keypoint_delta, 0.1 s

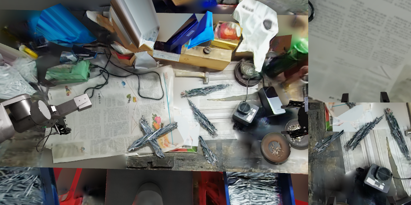R 396 672 93, -49 87 3, 13 4 99, 70. L -338 857 103, 0 100 1, 47 1 -89, 44. Camera 932, 0 98 21, 100 0 0

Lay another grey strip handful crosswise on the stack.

R500500500500500500499500500 L472490502504499496500500503
